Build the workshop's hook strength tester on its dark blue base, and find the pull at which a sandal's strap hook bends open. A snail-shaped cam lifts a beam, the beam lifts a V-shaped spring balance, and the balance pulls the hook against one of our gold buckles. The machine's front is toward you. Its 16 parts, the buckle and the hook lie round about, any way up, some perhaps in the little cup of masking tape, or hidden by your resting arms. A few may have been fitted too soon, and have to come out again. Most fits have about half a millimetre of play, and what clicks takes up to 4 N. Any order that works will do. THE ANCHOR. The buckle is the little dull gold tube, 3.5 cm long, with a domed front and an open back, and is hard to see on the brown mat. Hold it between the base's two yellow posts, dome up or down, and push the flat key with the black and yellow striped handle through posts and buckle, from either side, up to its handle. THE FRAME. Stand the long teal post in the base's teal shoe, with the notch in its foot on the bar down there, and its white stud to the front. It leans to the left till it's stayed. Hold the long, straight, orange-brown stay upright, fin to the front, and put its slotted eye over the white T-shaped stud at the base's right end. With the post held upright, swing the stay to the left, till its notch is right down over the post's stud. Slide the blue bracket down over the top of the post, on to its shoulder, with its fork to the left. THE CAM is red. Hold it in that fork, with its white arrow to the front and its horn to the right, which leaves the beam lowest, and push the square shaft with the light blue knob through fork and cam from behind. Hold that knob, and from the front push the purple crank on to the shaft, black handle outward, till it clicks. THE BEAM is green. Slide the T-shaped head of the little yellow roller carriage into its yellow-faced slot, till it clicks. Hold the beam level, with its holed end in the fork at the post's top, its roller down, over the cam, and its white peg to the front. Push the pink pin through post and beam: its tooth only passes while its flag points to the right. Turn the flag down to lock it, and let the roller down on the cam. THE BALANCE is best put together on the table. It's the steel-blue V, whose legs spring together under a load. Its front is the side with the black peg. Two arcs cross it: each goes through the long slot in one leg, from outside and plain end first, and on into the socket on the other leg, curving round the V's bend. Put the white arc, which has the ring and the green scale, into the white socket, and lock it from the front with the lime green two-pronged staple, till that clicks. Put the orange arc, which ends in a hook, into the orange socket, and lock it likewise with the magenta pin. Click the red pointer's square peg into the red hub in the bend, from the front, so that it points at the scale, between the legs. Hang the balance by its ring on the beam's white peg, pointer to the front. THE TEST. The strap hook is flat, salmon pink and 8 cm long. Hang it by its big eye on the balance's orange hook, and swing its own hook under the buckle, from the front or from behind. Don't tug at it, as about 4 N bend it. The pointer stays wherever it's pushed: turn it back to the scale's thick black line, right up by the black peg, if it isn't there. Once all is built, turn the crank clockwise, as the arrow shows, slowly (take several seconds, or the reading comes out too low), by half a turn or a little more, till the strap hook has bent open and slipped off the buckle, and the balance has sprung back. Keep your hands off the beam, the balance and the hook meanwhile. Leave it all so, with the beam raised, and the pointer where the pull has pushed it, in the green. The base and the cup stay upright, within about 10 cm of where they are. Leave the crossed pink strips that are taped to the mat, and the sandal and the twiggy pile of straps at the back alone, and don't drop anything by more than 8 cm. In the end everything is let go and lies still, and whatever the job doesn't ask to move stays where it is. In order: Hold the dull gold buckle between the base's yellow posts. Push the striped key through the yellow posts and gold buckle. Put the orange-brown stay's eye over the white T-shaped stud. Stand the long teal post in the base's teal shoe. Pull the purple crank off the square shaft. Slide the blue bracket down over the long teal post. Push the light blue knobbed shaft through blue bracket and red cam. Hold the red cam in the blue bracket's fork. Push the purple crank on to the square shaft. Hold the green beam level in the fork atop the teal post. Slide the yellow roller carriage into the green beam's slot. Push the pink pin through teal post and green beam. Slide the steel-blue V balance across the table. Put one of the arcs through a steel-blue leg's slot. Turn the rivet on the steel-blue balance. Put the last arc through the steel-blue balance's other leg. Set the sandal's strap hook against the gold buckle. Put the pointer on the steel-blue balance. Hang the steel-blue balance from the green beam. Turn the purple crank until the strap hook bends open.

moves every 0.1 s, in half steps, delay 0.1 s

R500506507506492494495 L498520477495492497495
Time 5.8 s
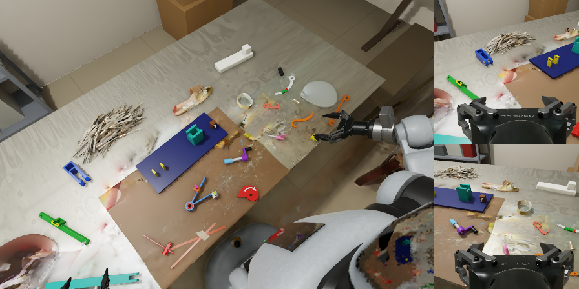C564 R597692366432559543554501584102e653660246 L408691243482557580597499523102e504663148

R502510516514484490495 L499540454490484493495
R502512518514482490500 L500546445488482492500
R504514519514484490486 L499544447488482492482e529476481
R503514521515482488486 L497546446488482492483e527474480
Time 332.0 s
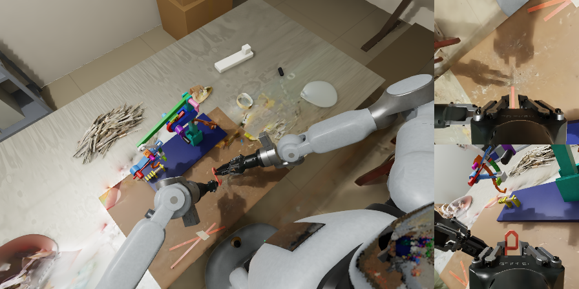C564 R499713325413549488522558579026e637624344 L502714314540583538413547488017e428648205

L510520507e487480525
L501512503501502503500
L501510503
L507508504e491484518
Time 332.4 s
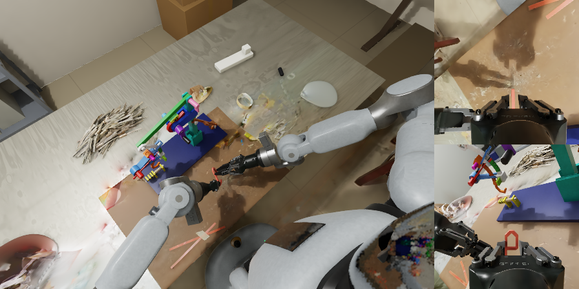C564 R499713325413549488522558579026e637624344 L504717315540584538412547489017e427646208

L508510505e487480520
L502510504
L502510504
L504506505
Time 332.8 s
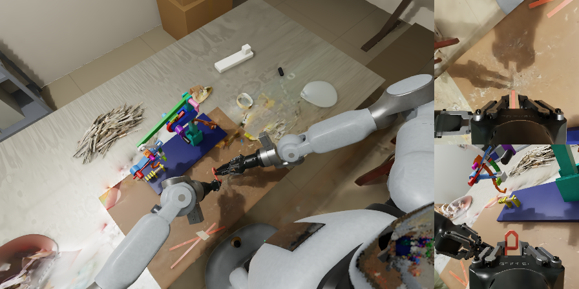C564 R499713325413549488522558579026e637624344 L505719316540584538412547489017e425644211

L505504503e490482515
L503504499500500500483e490480512
L498502499500500500483
L499502497500500500490
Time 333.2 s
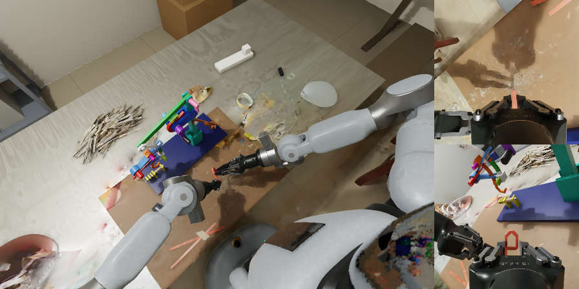C564 R499713325413549488522558579026e637624344 L505720316540583538412547489008e424642213

hold
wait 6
R500500500500500500514
R500500500500500500512
R500500500500500500510
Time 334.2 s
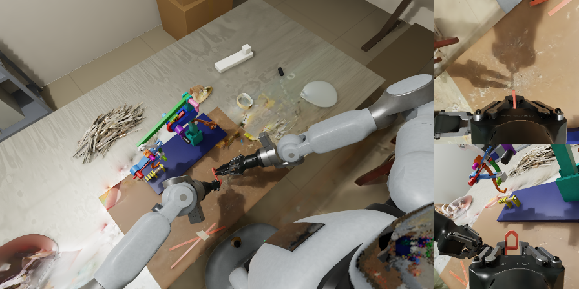C564 R499713324413549488522558579030e637624344 L505720316540583538412547489005e424642213

hold
hold
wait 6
L475496510
L449494520499498502496
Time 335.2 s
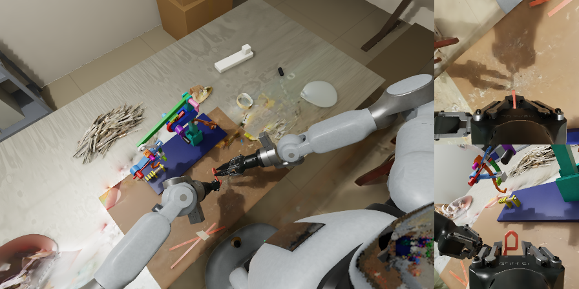C564 R499713324413549488522558579036e637624344 L505720316540583538412547489005e424641213

L427498522496484509496
L429502514492476516496e489478510
L436502507493472519495e492482516
L440498509494472520495
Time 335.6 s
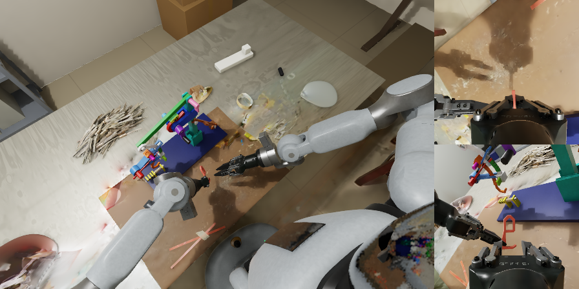C564 R499713324413549488522558579036e637624344 L492720319529588539411539477006e423639213

L446500506493472519495
L443498511493472519495
L441498514493472519495
L437498517494472520495
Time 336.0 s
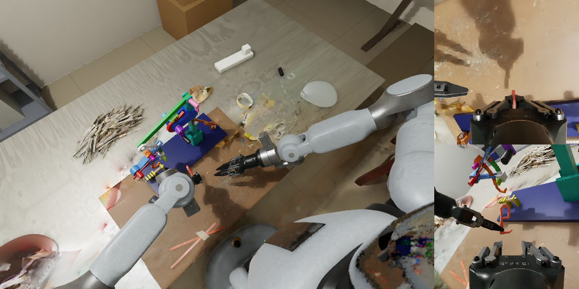C564 R499713324413549488522558579036e637624344 L480721320508593537413525456006e423639218

L436500518494470520495
L435502520494470520495
L434500522493472522495
L437500521494474520495
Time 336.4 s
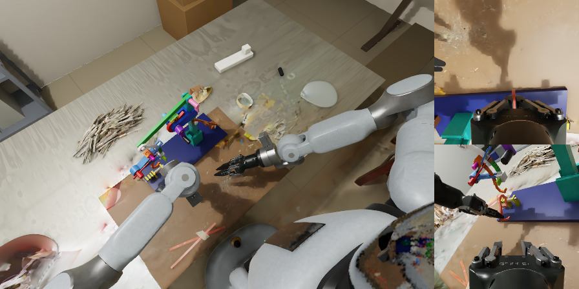C564 R499713324413549488522558579036e637624344 L467721323487594532422510438006e425640225

L459500516499484513495
L467502514499490509495e496478528
L469502515498492506495e493470529
L468498520498494506495
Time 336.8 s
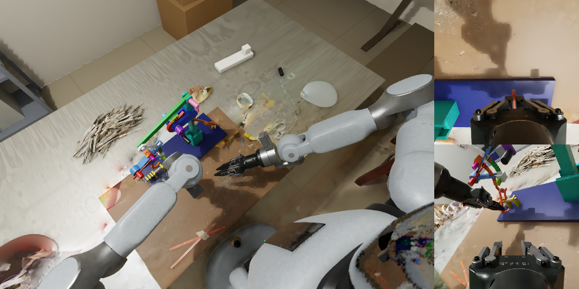C564 R499713324413549488522558579036e637624344 L459721326475593528429502430006e426640232

L478502512
L485502512
L485500512e492472516
L487498513e491466518
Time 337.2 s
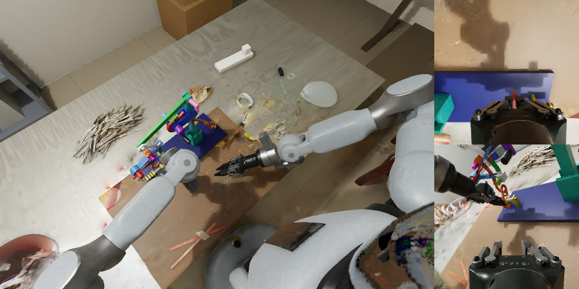C564 R499713324413549488522558579036e637624344 L456721328473593527430500429006e426637235

L484496511
L487502509
L489502510
L488500511e496474514
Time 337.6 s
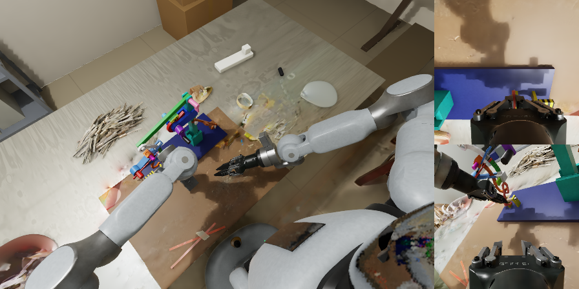C564 R499713324413549488522558579036e637624344 L453721330473592527430500429006e425633237

L492498509e493468515
L491496506
hold
hold
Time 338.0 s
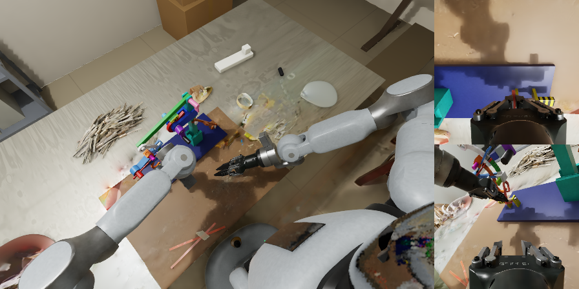C564 R499713324413549488522558579036e637624344 L452721331473592527430500429006e424630239

hold
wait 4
L497502498
L496506495499498497495
L492510490
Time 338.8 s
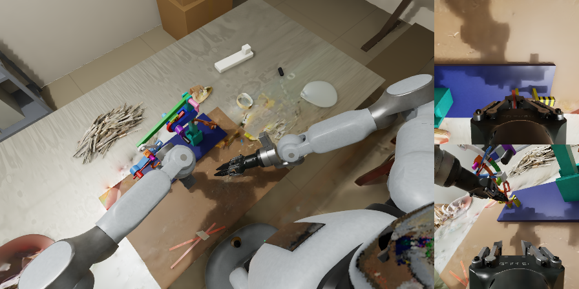C564 R499713324413549488522558579036e637624344 L452721331473592527430500429006e424629239

L489512488e493484496
L489512488e494480498
L488508490
L493506493
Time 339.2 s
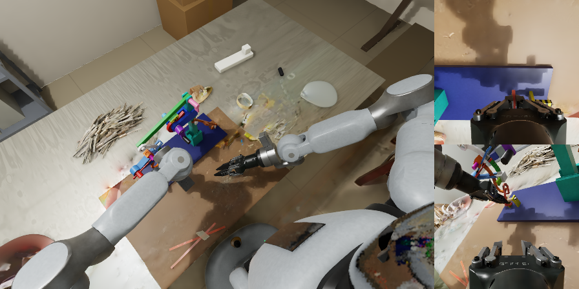C564 R499713324413549488522558579036e637624344 L451723329474593527431501428006e423627238

L494506494
L494506494
L494508491e496488500
L495510490e496486502
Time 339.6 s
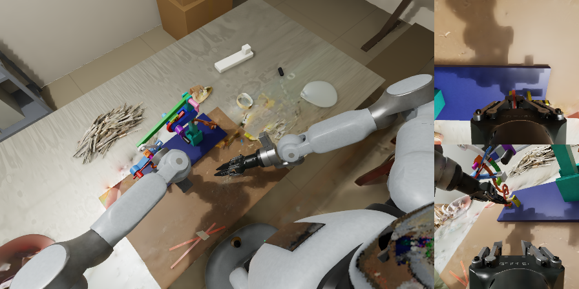C564 R499713324413549488522558579036e637624344 L449724329474593527431501428006e422627237

L491506492
L494506491
L498504496
hold
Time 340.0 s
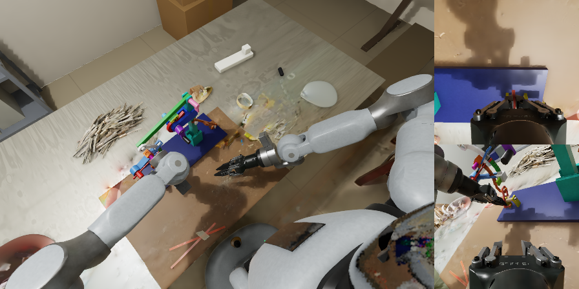C564 R499713324413549488522558579036e637624344 L448725327474593526431501428006e422625236

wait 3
L503504495
L505506492500498500495
L504508493502498504495
L502506497506500506495
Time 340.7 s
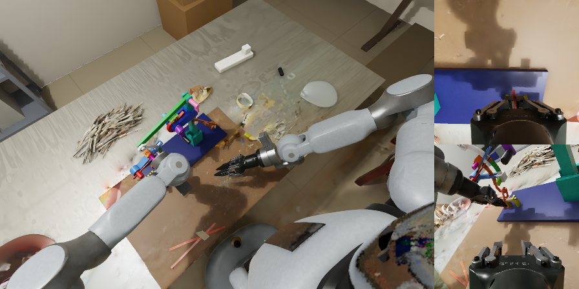C564 R499713324413549488522558579036e637624344 L448726327473592527431501427006e422626236

L503508499507500507495
L502506501508500510495e503500507
L499506502510500511495e503498509
L500504504511502512495
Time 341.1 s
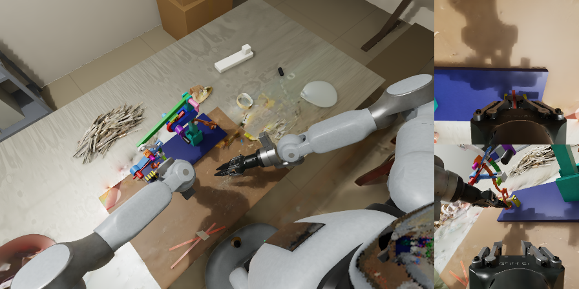C564 R499713324413549488522558579036e637624344 L448728327467589532432501427006e422627237

L498506503511502512495
L502508501510500511495
L500508500508500510495
L501506503510500511495
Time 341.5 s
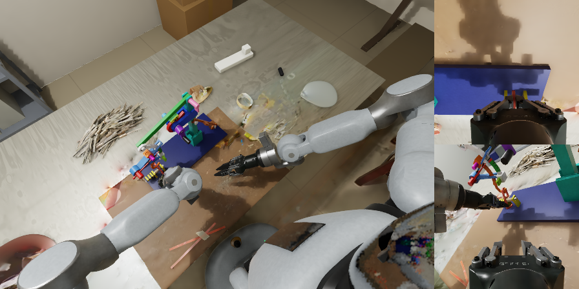C564 R499713324413549488522558579036e637624344 L447728328459582539431501427006e423628238

L499506502510500511495
L500508500510500511495
L496506502510500511495
L497508501510500511495
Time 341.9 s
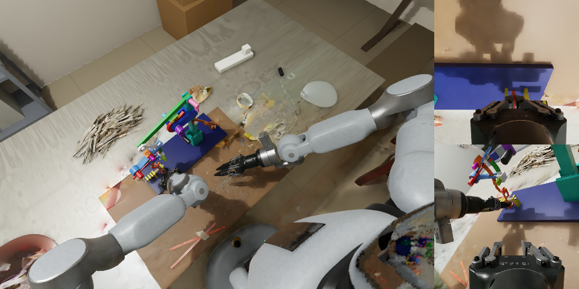C564 R499713324413549488522558579036e637624344 L446729329453576546431501427006e425631239

L493506503510500511495
L494506501510500511495
L493506503511500512495
L494508501510500511495
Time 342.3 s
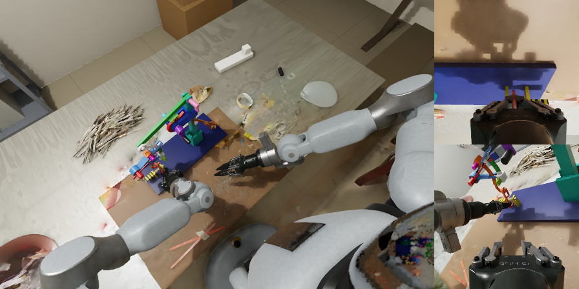C564 R499713324413549488522558579036e637624344 L445729331447567552431501428006e426634241

L496506500505498508495
L496502500e504514493
Le500512488
L497502498
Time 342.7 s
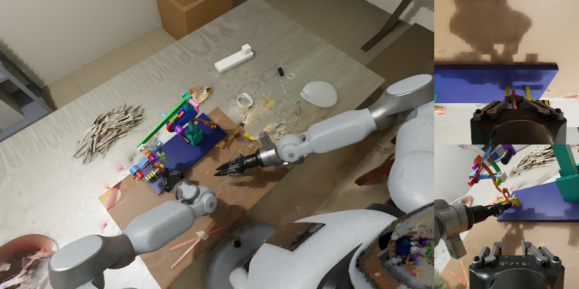C564 R499713324413549488522558579036e637624344 L445730331444563554431501428006e428637241

hold
hold
hold
hold
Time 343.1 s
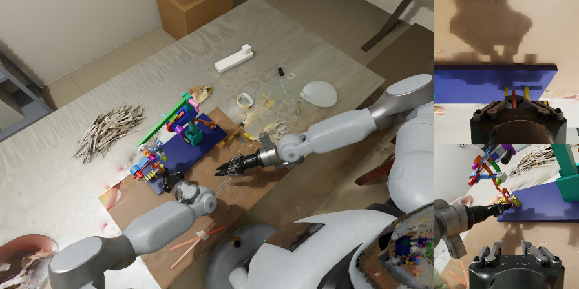C564 R499713324413549488522558579036e637624344 L444730331444563553431501427006e428637241

hold
L500500500500500500514
L500500500500500500510
L500500500500500500508
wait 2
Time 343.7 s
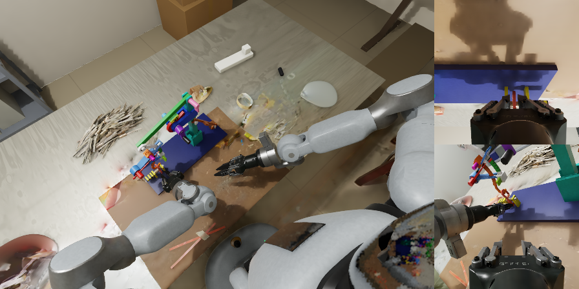C564 R499713324413549488522558579036e637624344 L444730331444563553431501427015e428637241

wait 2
L512486489
L523474479
L533466474
L533466474e494512472
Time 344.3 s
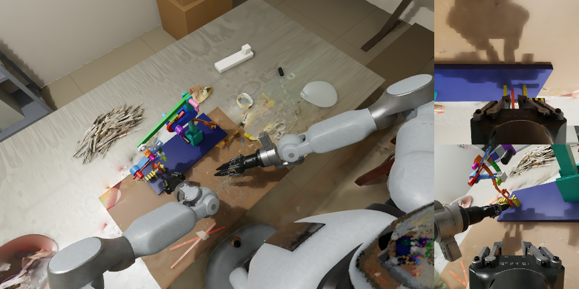C564 R499713324413549488522558579036e637624344 L447727328443563553432500427015e427637240

L522480484e497514475
L513498491
hold
hold
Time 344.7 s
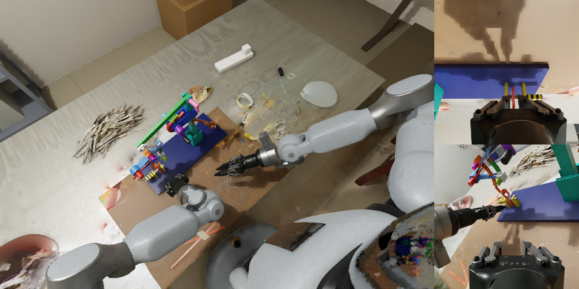C564 R499713324413549488522558579036e637624344 L450724325444563553431500427015e427638237

R483478515505514503500 L499486480499504497500
R467456529510528507500 L496474462499508497500
R473460509504518505500 L500478471500506500500
R476466501502514504500 L488484471500510500500e481490438
R475466517507522504500 L464484460501514498500e472474403
